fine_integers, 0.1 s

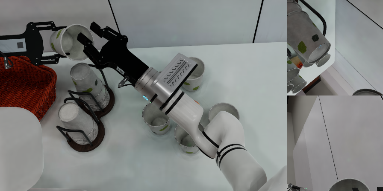R 415 17 311, 53 76 37, 85 -49 -20, 32. L 422 91 282, 31 -89 -34, 75 0 66, 49. Camera 5 -195 806, 47 16 -87, 7 -99 -15
41541,1725,31136,-12841,-5000,-16889,3232,42218,9115,28188,16359,10291,-3021,4937

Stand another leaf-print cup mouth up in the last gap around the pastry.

41829,2345,31233,-12813,-4983,-16883,3274,42198,9111,28196,16359,10290,-3031,576
